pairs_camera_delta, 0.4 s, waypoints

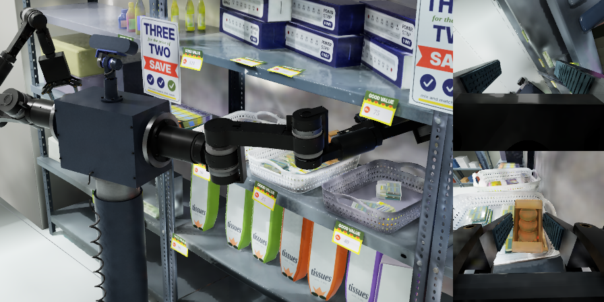R 380 -45 2113, -49 21 84, 82 -23 53, 49. L -620 -189 2480, 15 79 59, 97 -23 7, 84. Base. Camera 869, 0 -93 -37

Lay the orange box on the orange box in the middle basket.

R: position x=+5 y=+36 z=+53 rotation rx=-11.8 ry=+1.1 rz=-6.3 grip=-10 | L: position x=+0 y=+0 z=+0 | base forward=+0 left=+0 turn_left=+0.2
